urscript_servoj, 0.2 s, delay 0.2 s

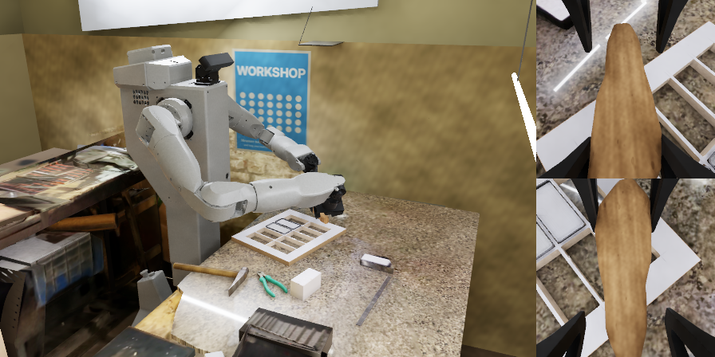R joints -63 -33 74 83 -17 -11 77, 569 18 123, -31 53 -79, 86 52 1, 60. L joints 25 55 -46 -116 44 40 17, 521 96 109, 38 -66 -65, -86 -51 1, 48. Torso joints -151. Base. Head -6 50. Camera 984 -1588 873, -35 87 -34, 93 37 0
servoj([-1.0971, -0.5805, 1.2991, 1.4545, -0.2896, -0.1872, 1.3455]) # right
rq_move(85) # right
servoj([0.4436, 0.9665, -0.8021, -2.0167, 0.7747, 0.6963, 0.3024]) # left
rq_move(118) # left
set_torso([-0.151])
set_base([0.000, 0.000, 0.0000])
set_head([-0.1064, 0.8724])

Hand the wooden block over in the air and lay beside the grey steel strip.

servoj([-1.0877, -0.5767, 1.3020, 1.4534, -0.2833, -0.1872, 1.3326]) # right
rq_move(111) # right
rq_move(190) # left
